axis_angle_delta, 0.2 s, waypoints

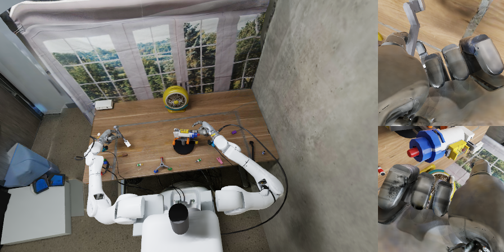R 532 -98 269, 17 85 -50, -89 35 30, 41, tips -40 -140 239, -38 -192 240, -11 -149 138, 8 -150 135, 27 -154 126. L 601 432 135, 20 -70 -69, 71 59 -40, 12, tips -49 156 230, -49 176 230, -27 152 133, -6 155 129, 17 164 122. Camera -182 -35 1406, 55 -3 -84, -7 -100 -1

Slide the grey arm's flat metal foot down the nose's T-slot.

right position: 0.0 0.0 0.0; rotation: 0.50 0.85 -0.12 0.1; gripper: 4.4; thumb: 0.0 -0.1 0.0; index: 0.0 0.0 0.0; ring: 0.0 0.0 0.0
left position: -0.3 -0.8 0.8; rotation: -0.84 0.26 0.49 10.2; gripper: 0.0
